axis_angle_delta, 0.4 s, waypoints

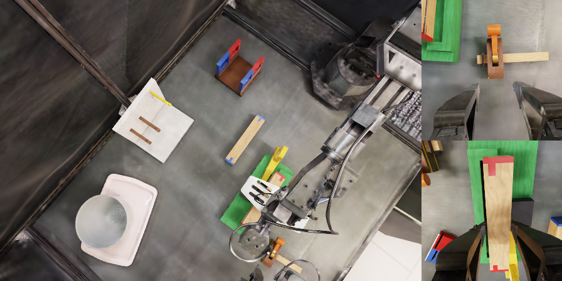R -22 -27 82, 1 6 -100, 100 5 1, 28. L -133 103 70, 9 -46 -88, -99 -16 -2, 43. Camera 97 35 766, 12 -14 -98, -77 -64 0

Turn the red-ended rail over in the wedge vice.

right position: -0.1 -0.2 -0.7; rotation: 0.68 0.43 0.59 0.2; gripper: 0.0
left position: 0.0 -1.0 -2.1; rotation: -0.33 0.07 0.94 0.3; gripper: 4.4
